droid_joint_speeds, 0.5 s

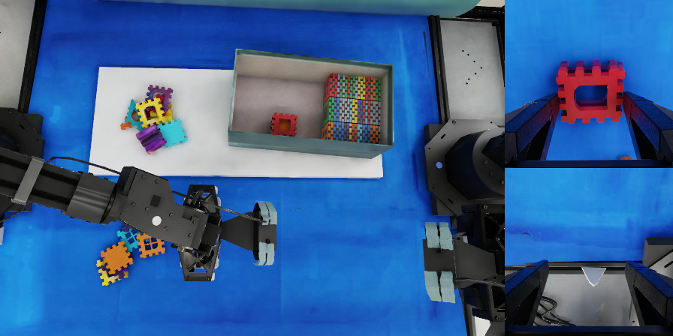R joints 51 -24 47 1 67 52, -162 -345 125, 0 -2 -100, 100 -1 0, 58. L joints -17 24 11 -2 52 -16, -129 61 20, -3 -3 -100, -100 1 3, 46. Camera -130 10 655, 20 -5 -98, 1 -100 6

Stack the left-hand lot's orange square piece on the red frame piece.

[0.00, 0.00, 0.00, 0.00, 0.00, 0.00, 0.06, -0.01, -0.09, -0.04, 0.02, 0.14, -0.02, 0.06]
